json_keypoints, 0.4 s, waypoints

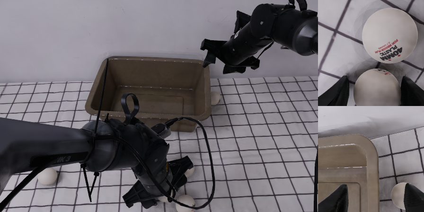R 557 -115 129, 48 27 -83, -9 -93 -36, 49. L 269 24 22, 15 -15 -98, 47 -86 21, 46. Camera 18 23 549, 69 2 -73, 0 -100 -2
{"right": {"points": [498.6, -147.8, 228.7, 559.7, -83.0, 141.3, 553.4, -146.8, 116.6]}, "left": {"points": [251.0, 42.5, 139.1, 284.4, -4.2, 28.6, 253.0, 52.6, 15.0]}}

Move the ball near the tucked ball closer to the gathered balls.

{"right": {"points": [457.5, -142.1, 231.2, 513.3, -75.2, 141.5, 512.2, -141.2, 118.8]}, "left": {"points": [246.5, 47.9, 148.4, 279.5, 1.0, 37.4, 246.7, 60.4, 24.1]}}
